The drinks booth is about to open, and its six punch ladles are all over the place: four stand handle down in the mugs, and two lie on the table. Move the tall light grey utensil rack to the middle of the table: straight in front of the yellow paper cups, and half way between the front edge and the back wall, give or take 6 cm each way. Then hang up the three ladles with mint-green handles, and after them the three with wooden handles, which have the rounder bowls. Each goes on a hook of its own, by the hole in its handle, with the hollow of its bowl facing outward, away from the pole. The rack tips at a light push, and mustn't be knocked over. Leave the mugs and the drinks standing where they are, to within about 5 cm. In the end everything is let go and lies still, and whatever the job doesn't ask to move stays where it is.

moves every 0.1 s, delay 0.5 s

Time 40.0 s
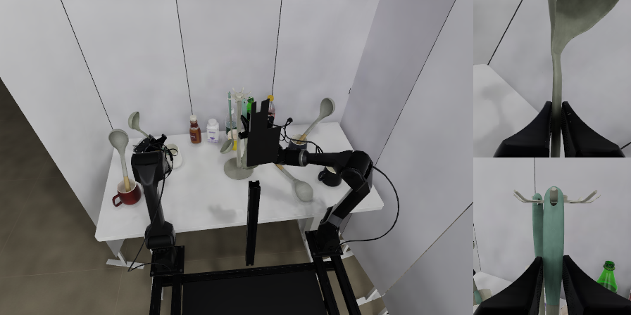C546 R506678476446490583584499554019 L398727499456507589570440539009

R500499500500500500514 L498487500
R500499500500500500514 L496474501
R500499500500500500511 L494457501
L493441501
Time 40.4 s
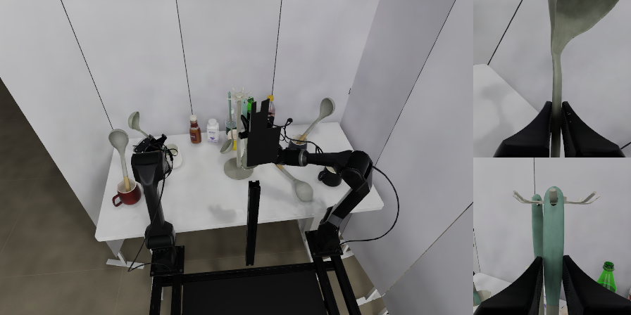C546 R506677476446489584584499554019 L398727499456507589570440539009

R506501489 L492434500
R513503478 L492434500
R514509468502499496512 L505449496496504499492
R511513464504498492512 L519463493490509500492
R494522470509495482507 L537489489481516502492
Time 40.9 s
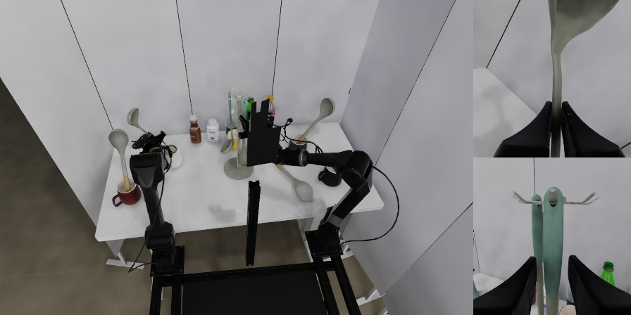C546 R506677476446489584584499554031 L397721500457509590571442540009

R479528477513493474500 L548509488476522504492
R468533483517490469500 L555522486474526506492
R461537486519489466500 L558527484473528506492
R458541487520487466500 L559527482475530507492
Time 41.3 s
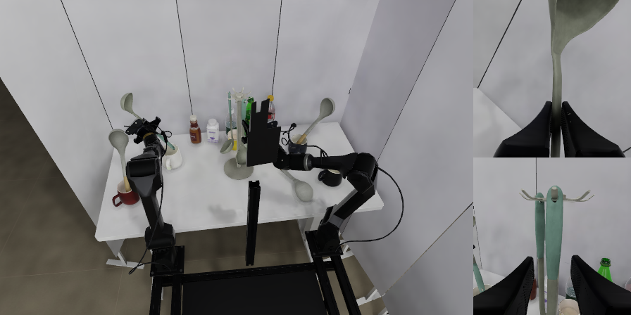C546 R510679469445489583584496555039 L397704500458511590571443540009

R458542487520487466500 L558527480476531507492
R458543487520486467500 L559526478477532506492
R458544487521485468500 L558525477478532504492
R458543488522484469500 L557527475478532503492
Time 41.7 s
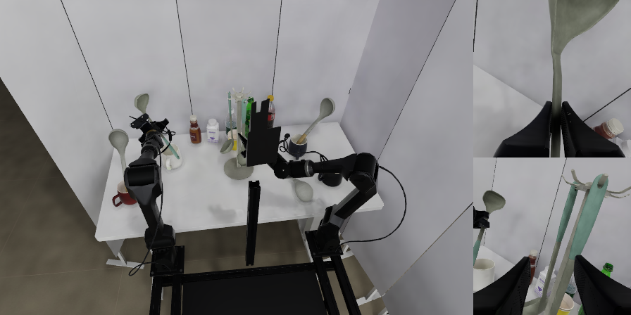C546 R505687462437492577575467558043 L410708496478536591582455537009

R458541489523484471500 L557531473477533502492
R458540490524483473500 L555529472478532500492
R459540490524482474500 L552527472479530498492
R459540490525482475500 L542519476483523496492
